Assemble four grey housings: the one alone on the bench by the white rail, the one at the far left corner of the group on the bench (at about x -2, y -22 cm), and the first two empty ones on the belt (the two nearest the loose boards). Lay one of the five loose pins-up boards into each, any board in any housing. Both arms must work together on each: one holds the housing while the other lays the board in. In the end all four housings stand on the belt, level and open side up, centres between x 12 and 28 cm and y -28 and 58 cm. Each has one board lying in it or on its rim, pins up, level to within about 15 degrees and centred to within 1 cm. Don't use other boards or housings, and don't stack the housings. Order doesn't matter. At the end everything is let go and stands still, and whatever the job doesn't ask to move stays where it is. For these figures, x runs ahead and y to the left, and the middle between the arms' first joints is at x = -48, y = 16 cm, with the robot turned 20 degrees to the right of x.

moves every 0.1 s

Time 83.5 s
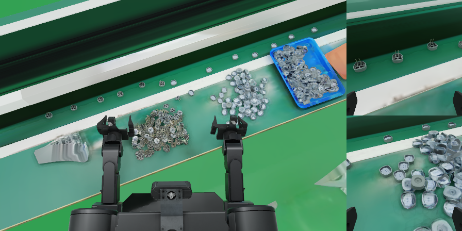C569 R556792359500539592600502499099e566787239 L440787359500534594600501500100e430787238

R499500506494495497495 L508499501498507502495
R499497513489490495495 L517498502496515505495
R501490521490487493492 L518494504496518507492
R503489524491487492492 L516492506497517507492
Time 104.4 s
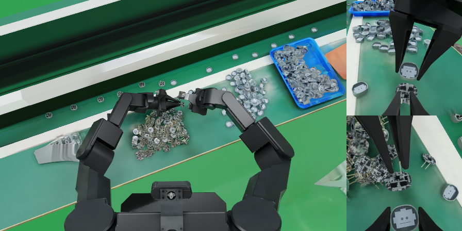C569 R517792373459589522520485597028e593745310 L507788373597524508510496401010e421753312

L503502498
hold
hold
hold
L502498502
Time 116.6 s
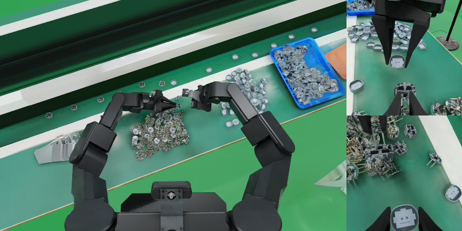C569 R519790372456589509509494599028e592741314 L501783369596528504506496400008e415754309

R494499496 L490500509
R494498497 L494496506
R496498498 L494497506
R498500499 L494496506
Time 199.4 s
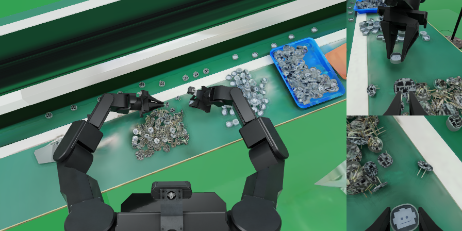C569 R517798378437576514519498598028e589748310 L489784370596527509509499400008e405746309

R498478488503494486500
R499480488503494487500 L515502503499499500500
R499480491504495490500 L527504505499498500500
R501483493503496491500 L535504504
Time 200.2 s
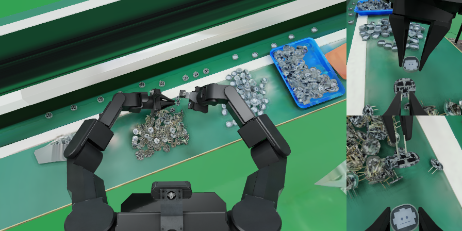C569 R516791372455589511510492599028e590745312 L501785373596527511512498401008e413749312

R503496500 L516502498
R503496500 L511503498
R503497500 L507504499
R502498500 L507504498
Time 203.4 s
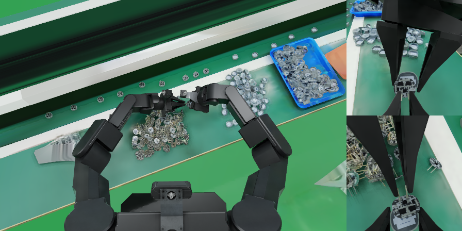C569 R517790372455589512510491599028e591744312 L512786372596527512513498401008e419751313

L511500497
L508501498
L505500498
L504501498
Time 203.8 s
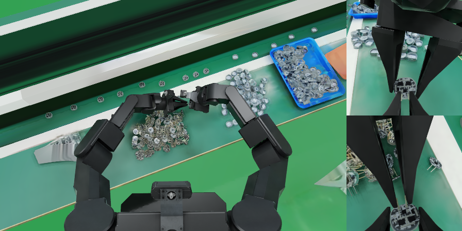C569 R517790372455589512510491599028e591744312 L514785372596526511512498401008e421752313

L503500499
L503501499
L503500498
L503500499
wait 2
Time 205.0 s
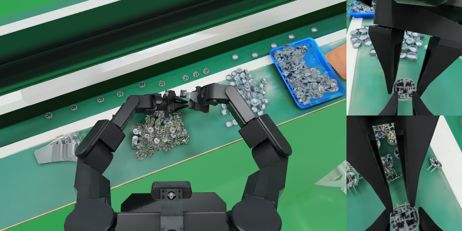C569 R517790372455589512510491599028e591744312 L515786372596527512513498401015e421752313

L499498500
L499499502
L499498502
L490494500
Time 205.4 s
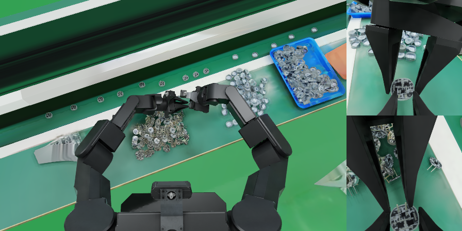C569 R517790372455589512510491599028e591744312 L515786371596526511512497401016e420752313

L480491499
L469485496
L462483494
L467484491
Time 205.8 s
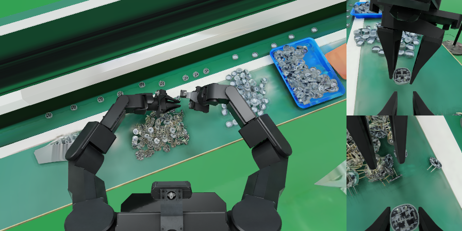C569 R517790372455589512510491599028e591744312 L505781370596527511513496401016e412751309

R498502507501504503500 L470483489
R495503514501508505500 L470480488
R497507516501511504500 L466479488
R496507511500508503500 L474486492
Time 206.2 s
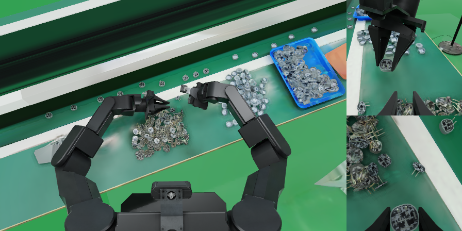C569 R515789377452586520519488597028e590745312 L494774366596526511513497401016e402749305

R493512512499509505500 L488494495
R493515521500514508500 L498498497
R492516525499517509500 L499499497
R492517523499517508500 L499499498
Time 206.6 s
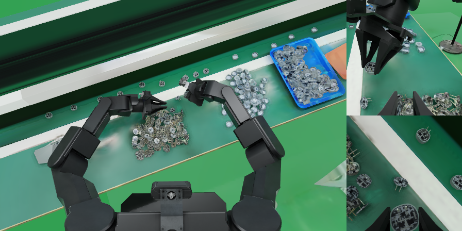C569 R512791386448579531538488592028e585749312 L492774365596527511513497401016e400748303

R492517523499517508500 L499499498
R492517523499517509500 L499499498
R493517523500517509500
R493518522499516508500
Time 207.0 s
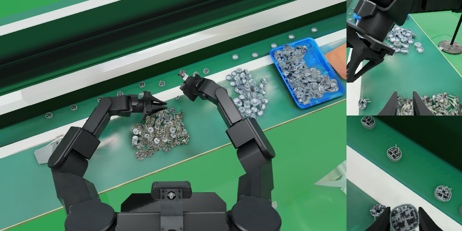C569 R508793397447571546559492581028e578753312 L492773365596526511512497401016e400748303

R492520522499516508500
R491521525499517508500
R495519513498510505500
R495521509497506502500
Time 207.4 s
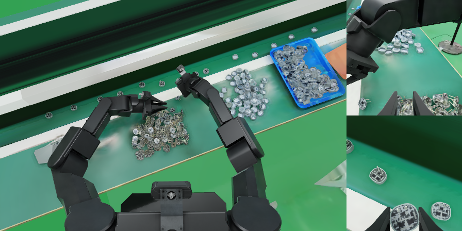C569 R504796405449565556571497570028e570755314 L492773365596526511512497401016e400748303

R498519512498506502500
R496522512497506502500
R495512510499504501500
R497510509
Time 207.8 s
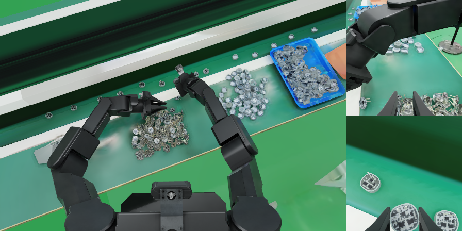C569 R502801409450564558575499566028e565754316 L492773365596526511512497401016e400748303

R499512507
R499514505
R497513503
R497513502
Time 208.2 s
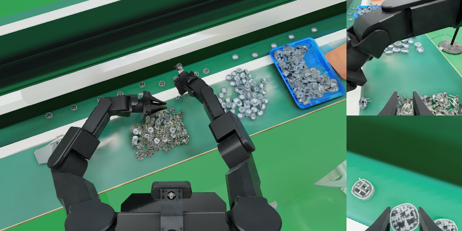C569 R501803412450564559576499565028e562752318 L492773365596526511512497401016e400748303

R497513502
R497512502
R498510500
R499508498
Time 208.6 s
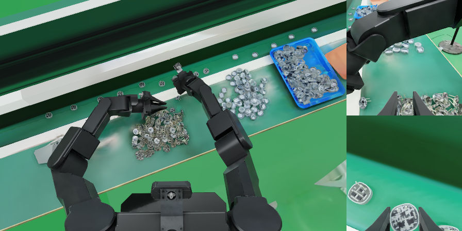C569 R500805413450564559576499565028e560750320 L492773365596526511512497401016e400748303

R501507498
R501507498
R501507498
R501507498
R499505498
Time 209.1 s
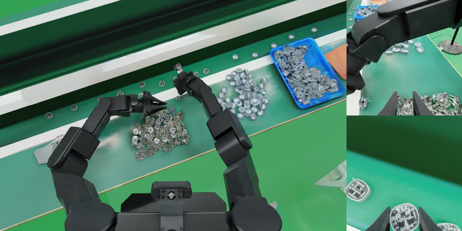C569 R501806413451565558576499565028e560750320 L492773365596526511512497401016e400748303

R498503499
R498501499
hold
hold
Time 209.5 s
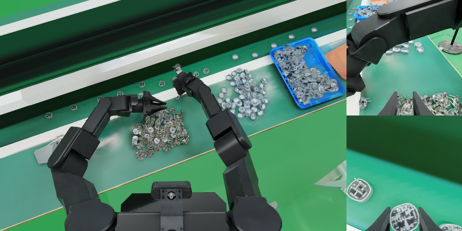C569 R500806412451565558576499565028e559750320 L492773365596526511512497401016e400748303

hold
R501504500
R501508500
R501512499
R500512499
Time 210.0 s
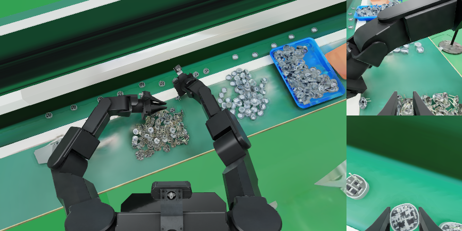C569 R500809412451565558576499565028e558750320 L492773365596526511512497401016e400748303

R499506500
R500502501
R500500501500500500514
R499500500500500500513
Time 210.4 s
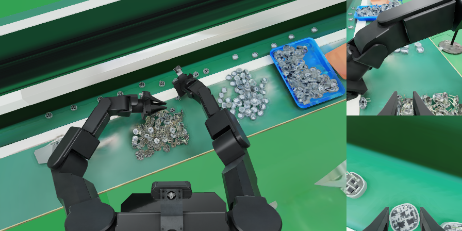C569 R501810412451565558576499565035e557750321 L492773365596526511512497401016e400748303

R499500500500500500509
hold
hold
hold
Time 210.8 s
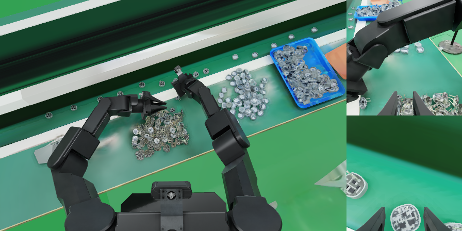C569 R500810412451565558576499565039e557750321 L492773365596526511512497401016e400748303

R503490496
R507479491
R509466488502499503500
R519468486502501503500
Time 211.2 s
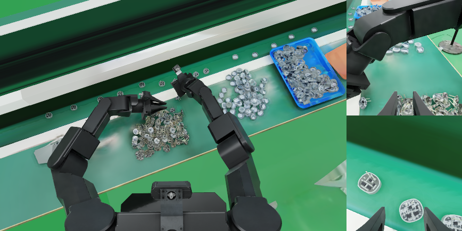C569 R501804408452568556575499566039e563754317 L492773365596526511512497401016e400748303

R523465484503501502500
R520462480503500503500
R512473487503500503500
R506485496503500502500
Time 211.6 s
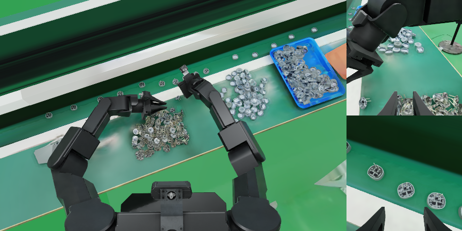C569 R507794403451566557575499566039e573758310 L492773365596526511512497401016e400748303

R503495499
R503497499
R503497499
R503498499
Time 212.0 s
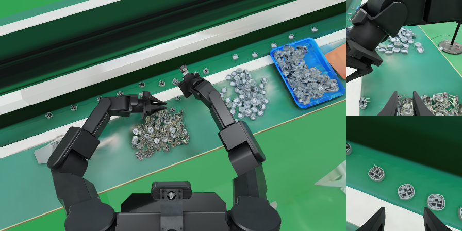C569 R506793403451565558575499566039e573758310 L492773365596526511512497401016e400748303

R504499499
R504501499
R504501499
R503500500
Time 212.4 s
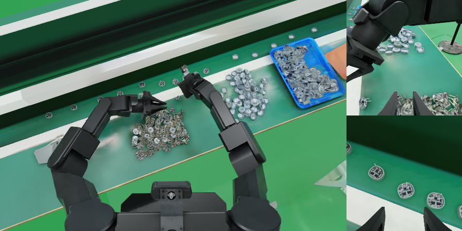C569 R507793403451565558576499565039e573758310 L492773365596526511512497401016e400748303

hold
hold
hold
hold
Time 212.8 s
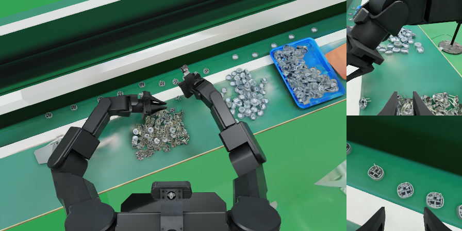C569 R507793403451565558576499565039e573758310 L492773365596526511512497401016e400748303

hold
hold
hold
hold
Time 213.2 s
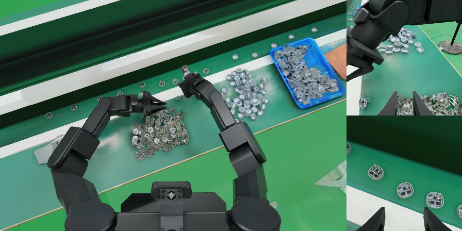C569 R507793403451565558576499565039e573758310 L492773365596526511512497401016e400748303

hold
hold
hold
hold
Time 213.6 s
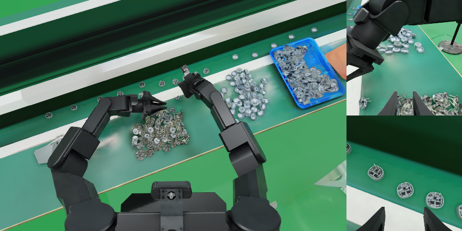C569 R507793403451565558576499565039e573758310 L492773365596526511512497401016e400748303

done
